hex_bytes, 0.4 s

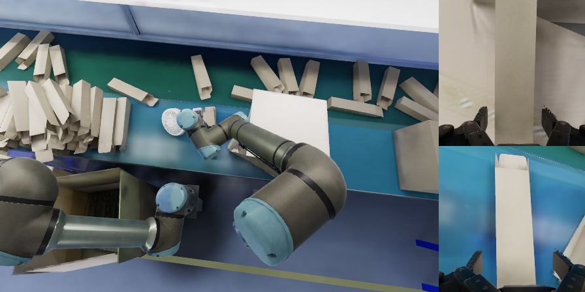R -57 870 386, 17 95 26, 98 -19 5, 88. L -989 832 27, -3 100 -1, 16 -1 -99, 71. Camera 972, 1 94 34, 100 -1 0

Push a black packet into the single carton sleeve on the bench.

8008008008008008000009218B84B57E480680932A
